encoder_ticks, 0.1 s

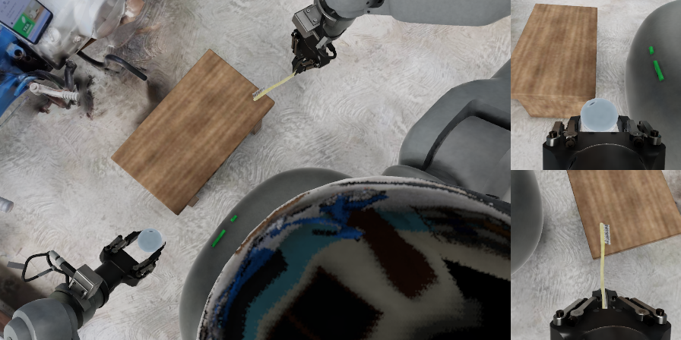R joints -89 12 32 113 9 -28 -53, 294 -348 245, 9 25 -96, 96 -27 2, 6. L joints 69 -48 -17 -108 10 16 72, 291 120 226, 1 -64 -77, -100 -3 1, 49. Camera 112 1 1242, 11 -13 -99, -76 -65 0
1033,2183,2407,3329,2151,1725,1442,6,2837,1505,1850,819,2158,2230,2863,49

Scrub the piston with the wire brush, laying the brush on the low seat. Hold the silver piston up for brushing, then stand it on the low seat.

1300,2247,2184,3332,2037,1697,1334,0,2755,1513,1887,794,2138,2302,2883,7
